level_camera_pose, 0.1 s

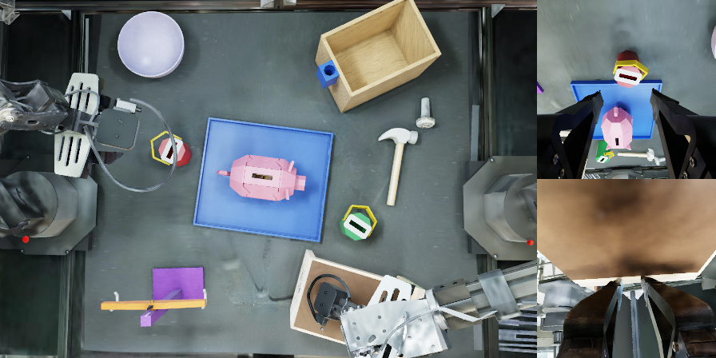R 208 711 -202, 48 85 -21, 37 2 93, 16. L -271 670 115, 26 96 -4, 15 0 99, 47. Camera 853, -3 100 7, 100 3 0
R552678199548585479537502593016 L432668279526596496515500599047

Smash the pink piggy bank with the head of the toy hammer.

R554678199548585480536502593016 L432668279526596496515500599045
